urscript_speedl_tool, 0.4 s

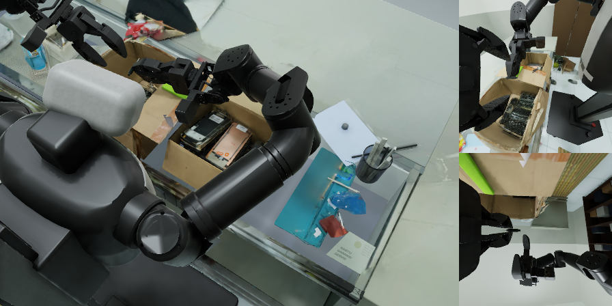R -248 913 789, -92 17 35, -16 -99 6, 9. L -291 883 781, 60 76 -23, -72 64 27, 92. Camera 1216, 0 87 50, 100 0 0

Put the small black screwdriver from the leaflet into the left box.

speedl(in_tool([0.000, 0.000, 0.000, 0.00, 0.00, 0.00]), a=5) # right
rq_move(255) # right
speedl(in_tool([-0.001, 0.000, 0.023, 0.00, 0.00, 0.00]), a=5) # left
rq_move(0) # left
